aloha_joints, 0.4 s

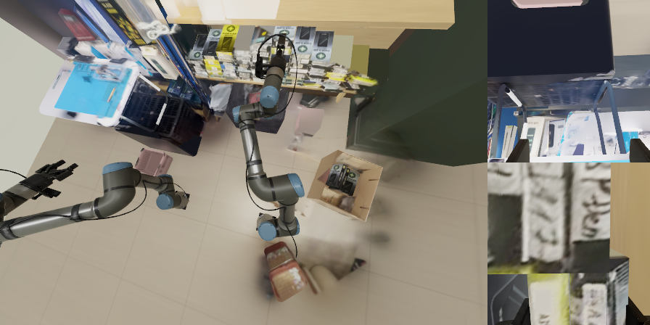R joints -68 -127 -43 -14 66 -88, 918 -262 656, 100 0 -5, 5 0 100, 75. L joints 31 -81 -68 -160 44 -40, 155 755 577, 83 1 -56, 1 100 3, 87. Camera 244 -306 1184, 17 17 -97, 23 -97 -13
[0.542, -1.422, -1.192, -2.787, 0.773, -0.691, 0.99, -1.180, -2.220, -0.754, -0.246, 1.154, -1.543, 0.86]

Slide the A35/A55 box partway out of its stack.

[0.542, -1.422, -1.192, -2.787, 0.773, -0.691, 0.99, -1.166, -2.180, -0.903, 0.008, 1.140, -1.600, 0.41]
